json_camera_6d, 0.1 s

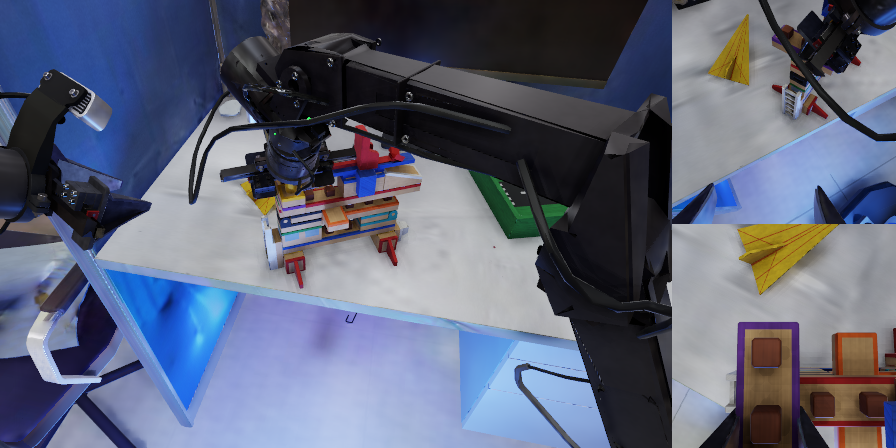R -68 -51 582, -17 27 95, 95 -20 23, 31. L -222 -29 436, 49 2 87, 77 46 -44, 53. Camera 536, 3 -71 -71
{"right": {"position": [-0.068, -0.051, 0.582], "rotation": [-0.249, -0.942, 0.226, 0.953, -0.196, 0.231], "gripper": 0.031}, "left": {"position": [-0.222, -0.029, 0.436], "rotation": [0.411, -0.887, -0.210, 0.769, 0.461, -0.442], "gripper": 0.053}}

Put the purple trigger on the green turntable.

{"right": {"position": [-0.067, -0.051, 0.582], "rotation": [-0.250, -0.941, 0.227, 0.953, -0.197, 0.230], "gripper": 0.054}, "left": {"position": [-0.221, -0.029, 0.436], "rotation": [0.411, -0.887, -0.210, 0.769, 0.461, -0.442], "gripper": 0.054}}
